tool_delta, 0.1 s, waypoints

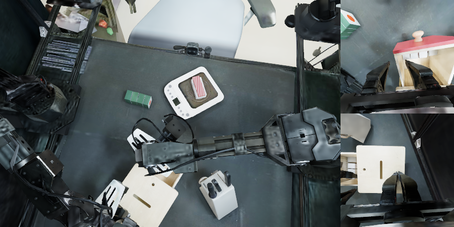R -117 624 -96, 42 87 -24, -51 1 -86, 0. L -60 683 79, -4 99 14, 73 13 -67, 44. Camera 745, 0 96 30, 100 0 0

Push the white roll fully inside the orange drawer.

R492500505501497500500 L503502503498502501501
